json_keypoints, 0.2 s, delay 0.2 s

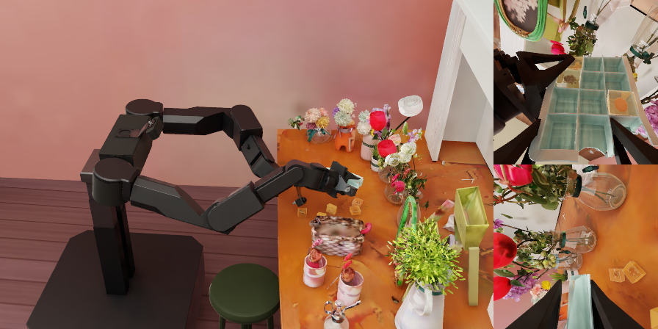R 872 -114 158, 81 42 -40, -27 -33 -90, 29. L 775 -64 151, 93 -23 28, 33 84 -42, 68. Base. Camera 647 -1566 1204, -7 82 -56, 100 8 0
{"right": {"points": [774.1, -165.4, 205.3, 878.2, -106.3, 179.8, 865.2, -122.6, 135.6]}, "left": {"points": [662.8, -37.0, 116.5, 789.3, -27.2, 131.9, 759.9, -101.4, 169.2]}, "base": [0.0, 0.0, 0.000]}

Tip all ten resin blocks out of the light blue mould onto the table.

{"right": {"points": [766.8, -172.1, 213.5, 871.0, -112.2, 189.6, 858.5, -129.0, 144.6]}, "left": {"points": [663.2, -36.7, 118.4, 782.6, -44.0, 143.9, 766.6, -84.1, 163.5]}}
